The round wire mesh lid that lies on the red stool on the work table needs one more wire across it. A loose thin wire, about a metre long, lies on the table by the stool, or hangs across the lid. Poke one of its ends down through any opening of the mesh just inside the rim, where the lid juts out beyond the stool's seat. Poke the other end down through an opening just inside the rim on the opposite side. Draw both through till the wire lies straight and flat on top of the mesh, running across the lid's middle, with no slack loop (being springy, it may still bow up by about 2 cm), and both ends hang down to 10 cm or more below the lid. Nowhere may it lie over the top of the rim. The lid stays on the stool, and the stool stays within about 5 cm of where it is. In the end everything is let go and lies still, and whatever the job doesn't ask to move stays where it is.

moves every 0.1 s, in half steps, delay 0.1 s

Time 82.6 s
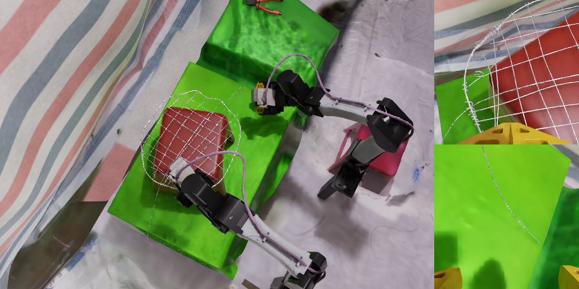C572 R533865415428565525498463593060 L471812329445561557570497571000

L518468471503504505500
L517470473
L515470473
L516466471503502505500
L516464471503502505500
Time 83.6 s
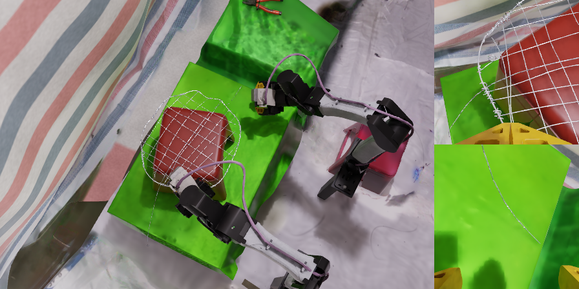C572 R533865415428565525498463593060 L472811324447563557571496570000

L513462489504500509500
L511462488504500509500
L509466490504500507500
L506474493505500505500
L500486498
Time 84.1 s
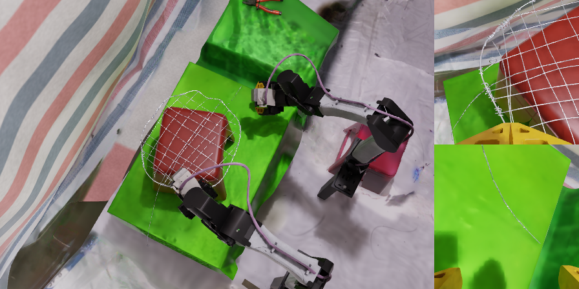C572 R533865415428565525498463593060 L473807322445560558571497570000

L500496502
hold
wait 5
L501500488500500500514
L505498472500500500509
L514494446500500500527
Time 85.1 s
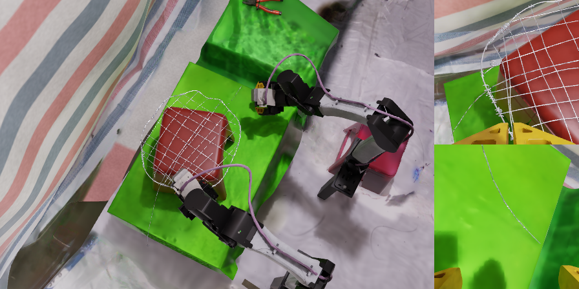C572 R533865415428565525498463593060 L473806321445559558571497571011

L524494428498502500519
L531500434496504499511
L533510444497506497522
L529522458496508493522
L524528461496506491512
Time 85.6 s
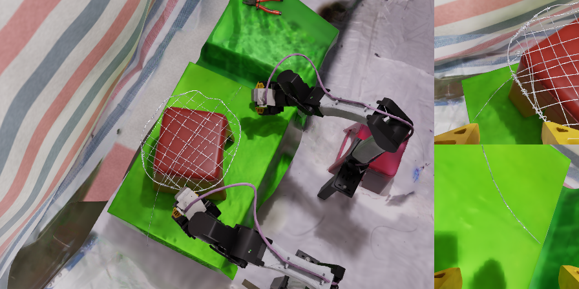C572 R533865415428565525498463593060 L475801308441556558569498572050

L520526468496506491500
L521524474496506493500
L519520482496506493500
L518522484496506493509
L518522486498504493509
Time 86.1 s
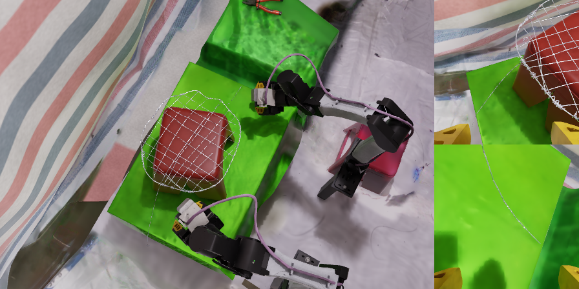C572 R533865415428565525498463593060 L477801302442557558570498571055

L517518484498504493505
L517518484498504493500
L516518485498504493500
L514518493498504493500
L513516497500504494500
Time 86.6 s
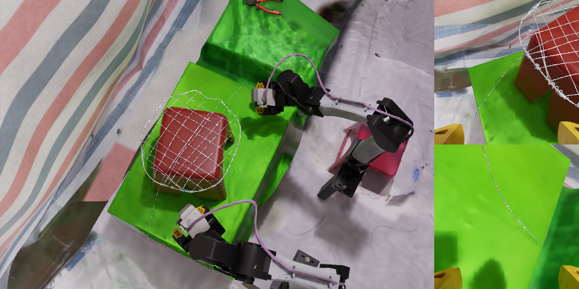C572 R533865415428565525498463593060 L478802298443558558570498571059

L512516501499502496500
L510514501
L510516501
L508518500498502493500
L506516501498502493500
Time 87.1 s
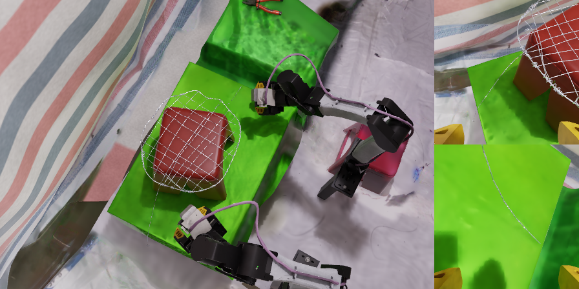C572 R533865415428565525498463593060 L479802298443558558571498571059

L504512501
L501510502
L500508502
L500506502
L498504501
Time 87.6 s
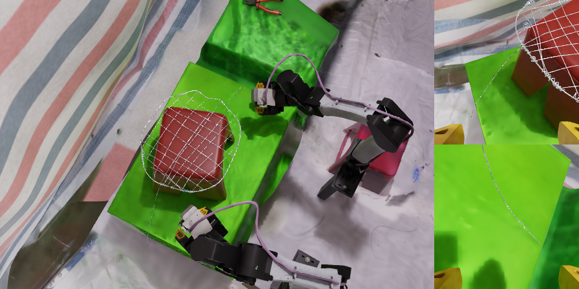C572 R533865415428565525498463593060 L480803298444559558571497570059

L498504501
L498502501
L498502501
hold
hold
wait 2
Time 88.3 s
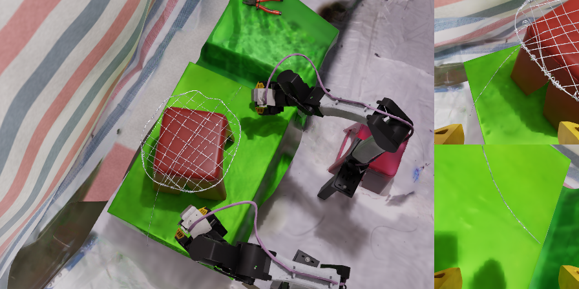C572 R533865415428565525498463593060 L479804298445560558571497570059

hold
hold
hold
hold
hold
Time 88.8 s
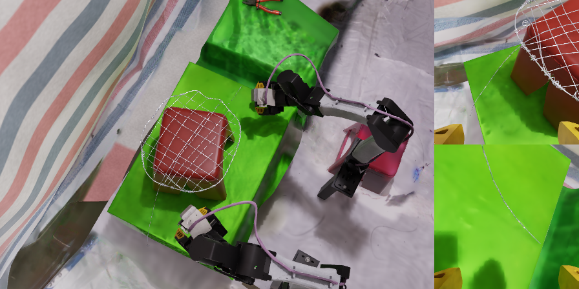C572 R533865415428565525498463593060 L479804298445560558571497570059

hold
hold
hold
hold
hold
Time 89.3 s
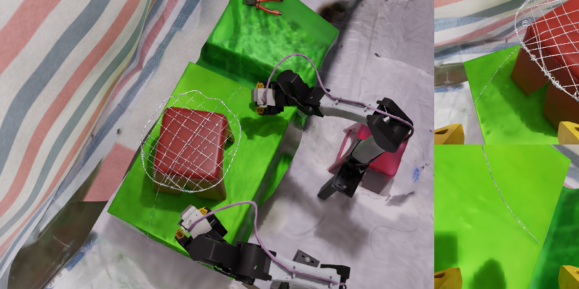C572 R533865415428565525498463593060 L479804298445560558571497570059

done
